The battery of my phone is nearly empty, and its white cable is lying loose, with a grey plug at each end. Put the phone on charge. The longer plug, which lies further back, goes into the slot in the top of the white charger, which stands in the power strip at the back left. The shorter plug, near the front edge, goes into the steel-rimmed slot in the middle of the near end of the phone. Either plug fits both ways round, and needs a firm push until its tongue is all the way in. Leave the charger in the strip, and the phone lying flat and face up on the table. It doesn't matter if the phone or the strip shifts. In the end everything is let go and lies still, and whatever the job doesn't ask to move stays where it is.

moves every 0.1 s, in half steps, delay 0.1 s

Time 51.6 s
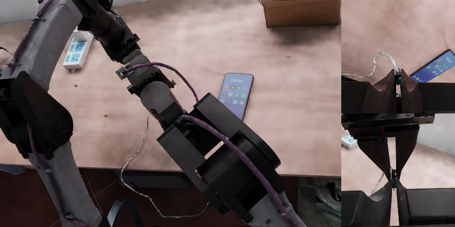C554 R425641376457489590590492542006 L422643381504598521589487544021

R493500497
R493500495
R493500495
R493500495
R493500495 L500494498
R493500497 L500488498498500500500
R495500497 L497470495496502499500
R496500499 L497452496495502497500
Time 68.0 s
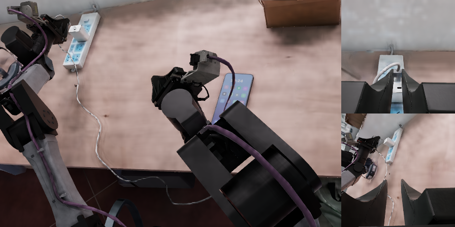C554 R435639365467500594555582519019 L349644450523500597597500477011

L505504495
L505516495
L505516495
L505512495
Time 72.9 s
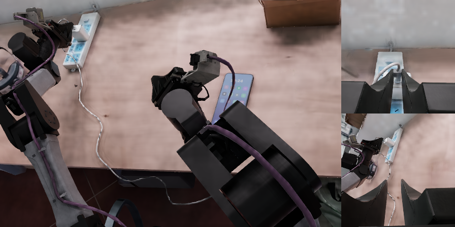C554 R435639365467500594555582519019 L350649449523498597597501477011

hold
hold
hold
L500524498493500497490
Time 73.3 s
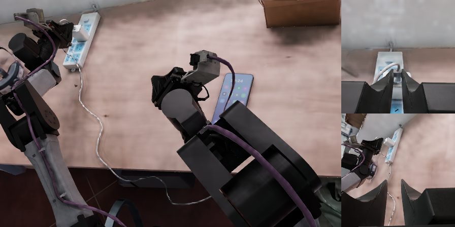C554 R435639365467500594555582519019 L350649449523498597597501477011

L499548496489500496490
L502576491484500493490
L504608487478500490490
L505636483471500487490
L508666478464500485490
L509680474462500483490
L510696469460500481490
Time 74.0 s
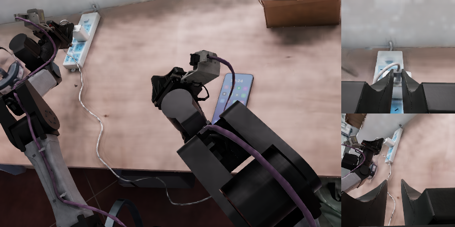C554 R435639365467500594555582519019 L350650449523498597597501477011

L510686469460500483490
L510686469460500483490
L510684469462500483490
L510682469462500483490
L510680469462500483490
L511680471462500483490
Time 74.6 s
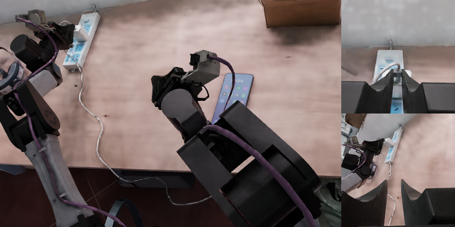C554 R435639365467500594555582519019 L350650449523498597597501477011

L511680471462500483490
L511680471462500483490
L511682471460500483490
L510682469460500483490
L510682469460500483490
R506508511495502493500 L505612483476500491490
R512516520489504484500 L500538498493500497490
R529522533482506469500 L500516500498500498490
R540504547482508459500 L498492502502500500490
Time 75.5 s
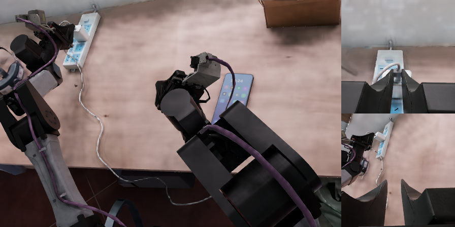C554 R436649365468516594563577508019 L350650449523498597597501477011

R561484549482508451500 L498488502502500500514
R568460544484504448500 L498480502502500502513
R581440529482500449500 L498480502502500502511
R587434517480498449500 L498476502
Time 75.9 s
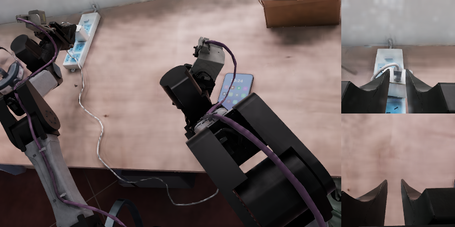C554 R449659368482548586585552488019 L350651449523499597597500477023

R593428498478494449500 L492470481
R597424487476490450500 L488464458
R599416472475488456500 L480442429504500501500
R597410465476486460500 L476430409
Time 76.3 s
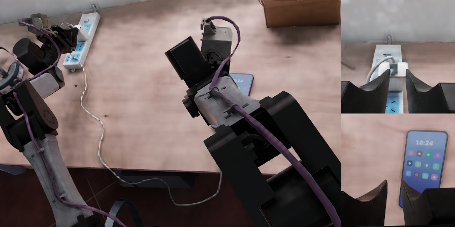C554 R466658360499574568596519481019 L351653444522500597597499478023

R579408466482486469500 L465412403
R564412473489486476500 L461382408511502506500
R544424485497488484500 L472370432516504507500
R533434491500492490500 L484374450518504509500
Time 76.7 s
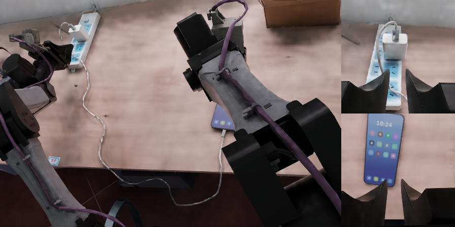C554 R478652352508584554599500485019 L346651429521504598598496480023

R519442502505494497500 L495400473516506507500
R510446510510496500500 L497426484511506506500
R505448513513498502500 L494434491511504506500
R505450513513498502500 L492434491511502506500
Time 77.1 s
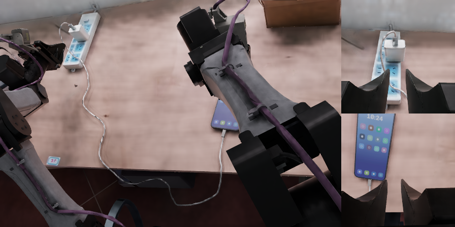C554 R480651350509585551599497487019 L346647426522503597597497478023

R503450514513498502500 L490434492511502506500
R503450514513498502500 L490430492511502506500
R504456509511500502500 L491434494511502506500
R505474505506500501500 L495452497509500504500
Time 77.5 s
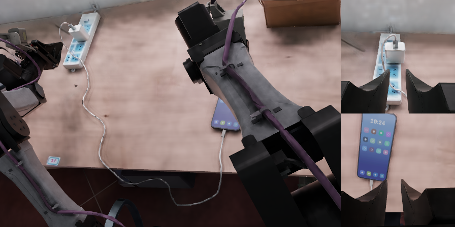C554 R480645352508583556599499487019 L345641425523500597597499477023

R504494501 L498478500
R502504500
R500506500
R500506500
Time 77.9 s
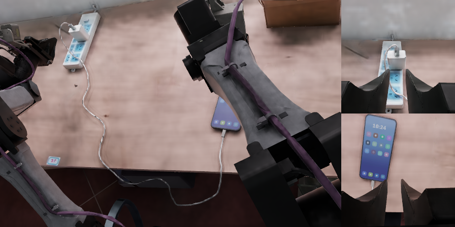C554 R480644352508582556599499487019 L345638425523498597597501477023

R500506500
R500504500
R500504500
R500504500
R500504500
R500504500
R500504500
R500504500
R500504500
R500504500
R500504500
L500504502
L500504502
R500504500 L500506502
R500504500 L500506500
L500506500
L502506500
L500506500
L500506500
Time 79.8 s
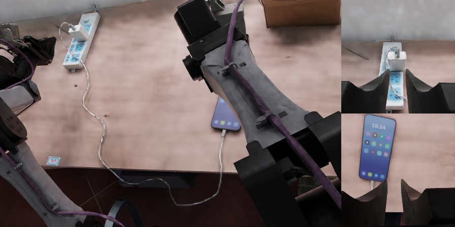C554 R480644352508582556599499487019 L345637425523498597597501477023

L500506500
L500506500
L502506500
L500506500
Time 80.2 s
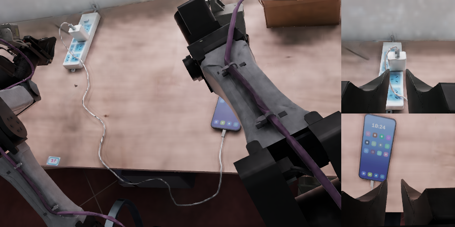C554 R480644352508582556599499487019 L345637425523498597597501477023

L500506500
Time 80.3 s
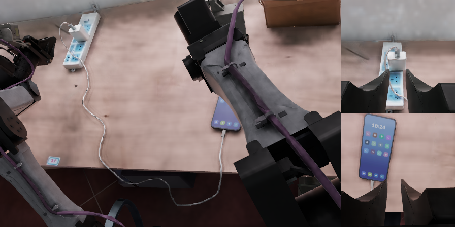C554 R480644352508582556599499487019 L345637425523498597597501477023

done
